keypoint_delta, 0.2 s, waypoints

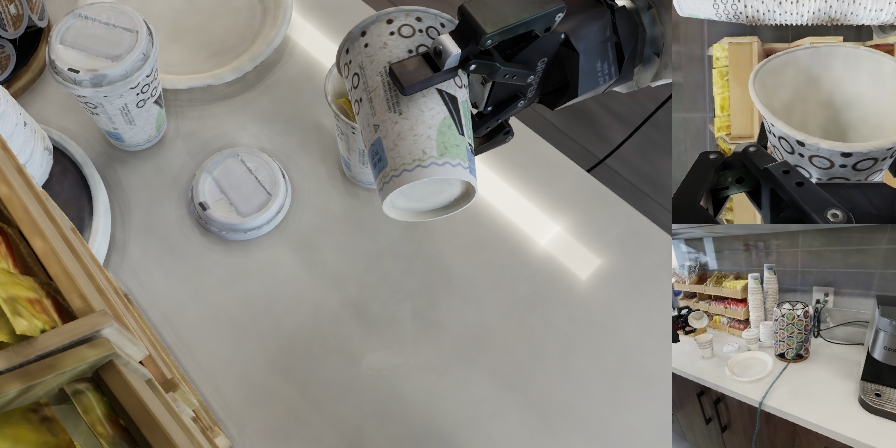R 38 359 257, -90 -1 -44, 0 100 -2, 76. Camera 553, 0 89 45, 100 0 0

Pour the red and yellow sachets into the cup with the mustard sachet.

R503488473502539469494531554
